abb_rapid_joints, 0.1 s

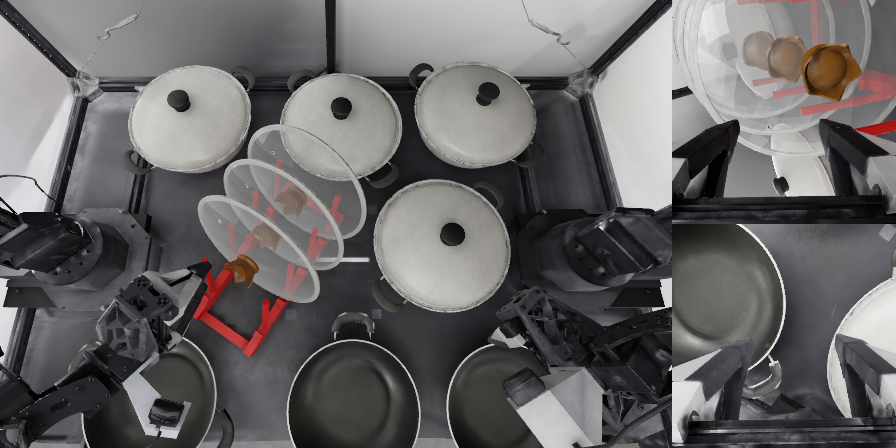R joints 37 -23 30 -1 70 2, -168 -233 221, -14 19 -97, 81 59 0, 56. L joints -51 -9 36 57 88 -25, -67 179 224, 70 -50 -50, -36 37 -86, 56. Camera -124 -4 691, 28 0 -96, 0 -100 0
T_ROB_R: MoveAbsJ [36.8,-23.4,30.1,-1.5,69.5,1.7], vmax, fine, tool0;
T_ROB_R: g_MoveTo 55.7;
T_ROB_L: MoveAbsJ [-51.4,-9.4,36.0,56.9,88.5,-24.9], vmax, fine, tool0;
T_ROB_L: g_MoveTo 55.8;

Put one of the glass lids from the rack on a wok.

T_ROB_R: g_MoveTo 56.7;
T_ROB_L: MoveAbsJ [-59.5,-3.5,44.8,64.8,88.2,-27.7], vmax, fine, tool0;
T_ROB_L: g_MoveTo 56.8;
